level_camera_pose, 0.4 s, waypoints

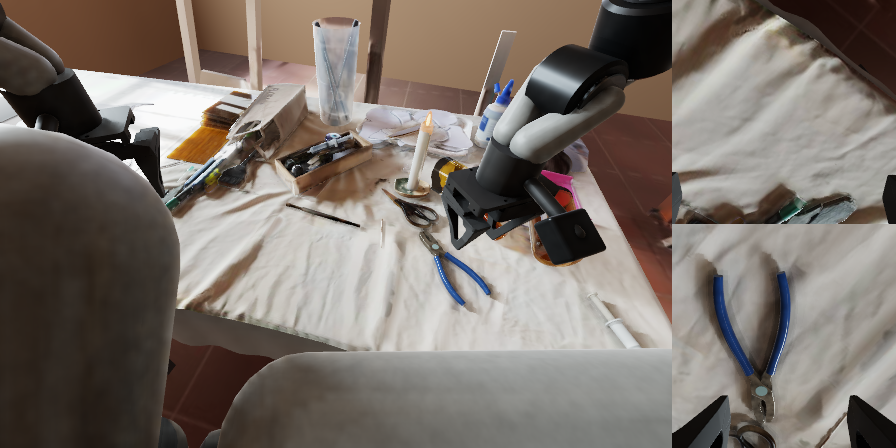R 183 295 266, 0 100 0, -95 -1 -33, 52. L -261 235 275, 1 100 -1, -94 0 -34, 89. Base. Camera 428, 0 72 70, 100 0 0
R546574316500600500405499467052 L435559319501600499406500466089 B500500500

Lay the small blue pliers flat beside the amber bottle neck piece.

R546574316500600500405499468053 L435559319501600499406501466089 B520496513
